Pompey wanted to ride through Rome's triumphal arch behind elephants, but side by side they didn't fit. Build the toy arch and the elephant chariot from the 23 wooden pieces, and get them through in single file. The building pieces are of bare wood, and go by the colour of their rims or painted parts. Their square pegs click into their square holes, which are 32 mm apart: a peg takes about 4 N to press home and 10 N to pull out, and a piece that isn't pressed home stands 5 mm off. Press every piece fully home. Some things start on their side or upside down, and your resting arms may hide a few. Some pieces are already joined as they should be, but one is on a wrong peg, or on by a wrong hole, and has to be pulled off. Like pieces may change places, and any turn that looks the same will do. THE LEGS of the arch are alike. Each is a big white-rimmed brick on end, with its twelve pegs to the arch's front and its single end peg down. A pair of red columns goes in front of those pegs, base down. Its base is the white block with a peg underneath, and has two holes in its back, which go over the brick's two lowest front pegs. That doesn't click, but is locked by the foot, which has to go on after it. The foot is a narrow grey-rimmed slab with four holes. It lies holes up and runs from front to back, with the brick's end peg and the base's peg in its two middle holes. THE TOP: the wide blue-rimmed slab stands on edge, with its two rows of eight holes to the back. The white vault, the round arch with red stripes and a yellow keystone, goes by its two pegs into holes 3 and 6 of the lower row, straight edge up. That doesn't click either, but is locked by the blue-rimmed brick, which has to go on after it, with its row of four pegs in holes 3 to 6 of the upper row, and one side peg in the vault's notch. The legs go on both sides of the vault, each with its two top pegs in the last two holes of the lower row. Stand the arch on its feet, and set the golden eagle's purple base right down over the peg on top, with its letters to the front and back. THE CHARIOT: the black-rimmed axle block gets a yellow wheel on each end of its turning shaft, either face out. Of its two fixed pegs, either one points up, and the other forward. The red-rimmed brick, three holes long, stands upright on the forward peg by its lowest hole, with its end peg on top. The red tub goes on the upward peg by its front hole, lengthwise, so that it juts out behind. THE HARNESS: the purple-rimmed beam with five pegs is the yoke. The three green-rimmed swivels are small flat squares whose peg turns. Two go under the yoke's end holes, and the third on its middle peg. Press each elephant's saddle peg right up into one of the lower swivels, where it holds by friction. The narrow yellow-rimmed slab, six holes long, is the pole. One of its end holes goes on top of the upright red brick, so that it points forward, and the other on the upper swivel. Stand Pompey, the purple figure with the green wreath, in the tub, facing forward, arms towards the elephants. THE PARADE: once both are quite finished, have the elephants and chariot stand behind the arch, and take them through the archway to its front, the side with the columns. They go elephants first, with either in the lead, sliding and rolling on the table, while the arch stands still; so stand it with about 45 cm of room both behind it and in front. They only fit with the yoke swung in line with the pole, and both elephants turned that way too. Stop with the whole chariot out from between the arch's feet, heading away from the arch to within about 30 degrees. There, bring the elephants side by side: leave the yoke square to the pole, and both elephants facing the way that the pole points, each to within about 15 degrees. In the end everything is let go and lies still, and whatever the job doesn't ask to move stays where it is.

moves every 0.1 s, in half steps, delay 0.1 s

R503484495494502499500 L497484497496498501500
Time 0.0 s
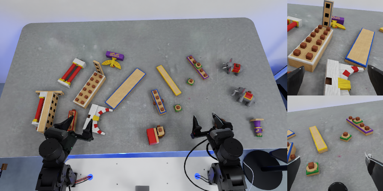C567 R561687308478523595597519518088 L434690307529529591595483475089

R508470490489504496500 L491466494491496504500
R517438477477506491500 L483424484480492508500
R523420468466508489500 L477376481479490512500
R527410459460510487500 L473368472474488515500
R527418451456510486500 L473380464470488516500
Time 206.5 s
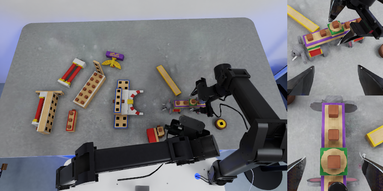C567 R552694323450587498499501600073 L543677296526568568593499464061

R502490500
R506486499502500500500
R529456496504502499500
R548430494503502497500
R565446481499508484500
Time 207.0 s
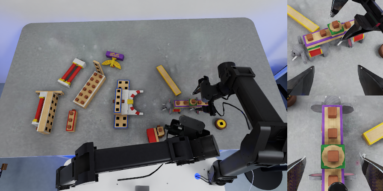C567 R555687324450586501501500600073 L543677296526568568593499464061

R571478464494512472500
R553500470493510476500
R553510470493514476500
R561520464490518469500
R572528460491520463500
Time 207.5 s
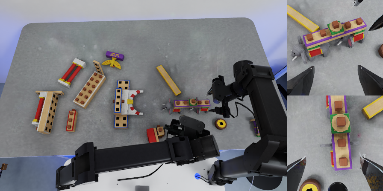C567 R568682318464593503509501600073 L543677296526568568593499464061

R570536460491520463500
R551528474495514474500
R546532475497514477500
R547538473497516477500
R549540472495516474500
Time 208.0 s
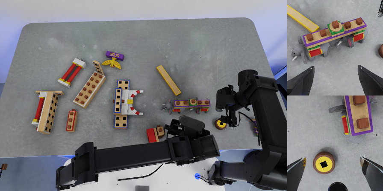C567 R580689310484599502522502598073 L543677296526568568593499464061

R539538480498512481500
R528536485499508485500
R521532490498506489500
R518524494500504490500
R515520495500504492500
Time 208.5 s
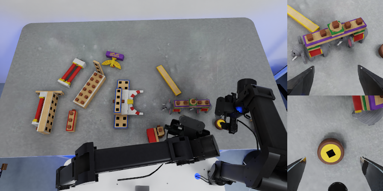C567 R586697306494600500529501596073 L543677296526568568593499464061

R513518495500504492500
R513516495499504494500
R514516493499502494500
R514516493499502494500
R511514494499502494500
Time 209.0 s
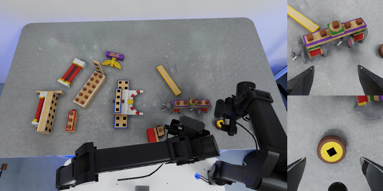C567 R587700305497600501531500595073 L543677296526568568593499464061

R509508496499502494500
R507504497
R507504497
R504504499
R504502499
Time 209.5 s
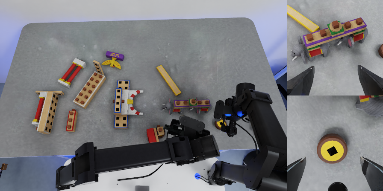C567 R588701304499600501532500595073 L543677296526568568593499464061

R504502499
hold
hold
hold
R500508498
R498516498
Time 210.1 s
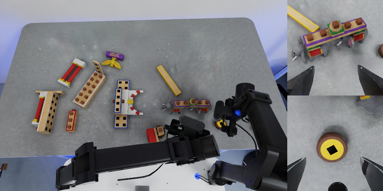C567 R589702304500600500532500595073 L543677296526568568593499464061

R498528500
R500530502
R499528504
R499518504
R499514504
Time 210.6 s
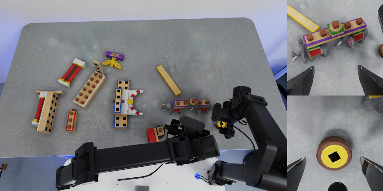C567 R588708304500600500532500595073 L543677296526568568593499464061

R500514502
R500516502
R500516502
R500516502
R500514502
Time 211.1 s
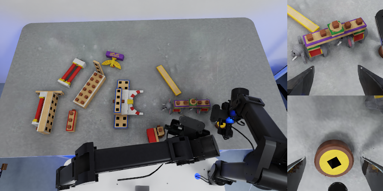C567 R588711304500600500532500595073 L543677296526568568593499464061

R500506502
hold
hold
hold
R500500500500498500460 L483494511498498502500
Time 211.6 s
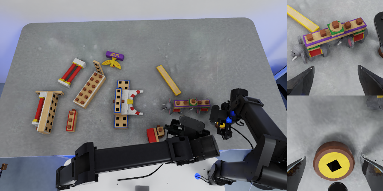C567 R588712304500600500532500595073 L543677296526568568593499464061

R500500500500498500460 L467488522
R500500500500498500460 L447482530495496503500
R500500500500500500460 L437482536493494505500
R500500500500500500460 L433486535492496507500
R500500500500500500460 L452494523494498507500
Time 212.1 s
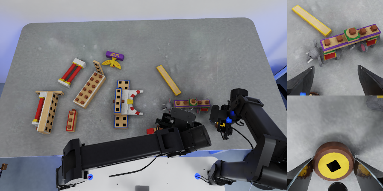C567 R588712304500600500532500595051 L534672302523570568595499468061

R500496500 L449494518495498505500
R500490500 L439494518493498505500
R500486500 L428488521493498505500
R500488502 L447492519495498505500
R493472503 L447498511493500505500
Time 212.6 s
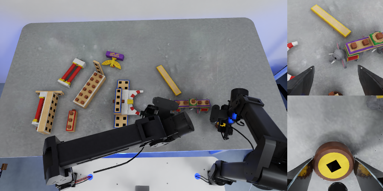C567 R588711304500600500532500595051 L520668308519573566596500473061

R487452503 L437500509491500504500
R483438503 L426494513491498504500
R488456499 L444494513495498503500
R469466500 L444500504493498505500
R450470504498504502490 L434504500491498504500
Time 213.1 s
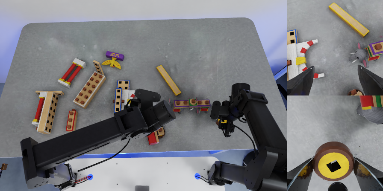C567 R585702305500600500531500595051 L506666312516576563597500476061

R437464507 L422500502491496504500
R456472505498506502490 L442500502493498503500
R454478505498506502490 L444504496493500503500
R443480506498506500490 L434508492493498503500
R433476508500506500490 L424506492491496502500
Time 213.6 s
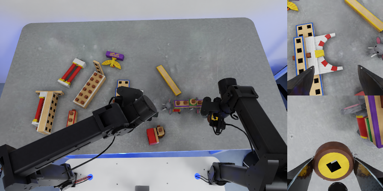C567 R573696306500600499531501595051 L490666312512579560598500479061

R454482506500508500490 L444506494494498501500
R454484503500508500490 L445510488494498501500
R442484502500506500490 L436514482492498500500
R430480501 L426512482492498500500
R451484502500506500490 L446510486493498503500
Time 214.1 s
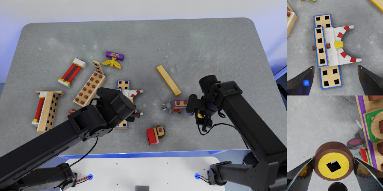C567 R559692307500600499532501595051 L475666310510582557599499484061

R452486496500508498490 L449516481491500502500
R444486494500506498490 L440522475492498500500
R432482492 L429522468490496500500
R452486494500506500490 L450516475494498499500
R449488489500508500490 L477510485
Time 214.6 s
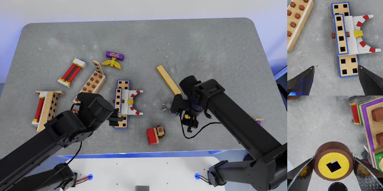C567 R546689305501600498533501594051 L460669306508584553599499488061

R440488483502508500490 L495506495
R427486480502506500490 L500506498
R427488478502508500490 L501504496
R431492479502508498490 L501504496
R439494481502508498490 L500504498
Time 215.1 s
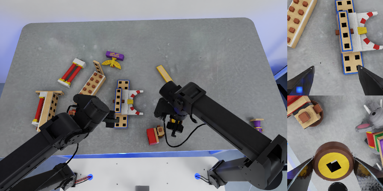C567 R530687300501600498535501594051 L458670305508585552599498488061

R456496486502506500490
R467506491
R473512494
R474514497
R478514495
